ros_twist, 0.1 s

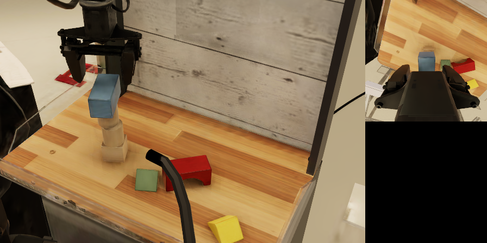R 271 95 135, -1 0 -100, 41 -91 -1, 51. Camera -124 -241 456, 69 38 -62, 49 -87 0

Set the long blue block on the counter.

twist: {linear: {x: 0.000, y: -0.005, z: -0.054}, angular: {x: 0.00, y: 0.00, z: 0.00}}
gripper: {position: 0.051}
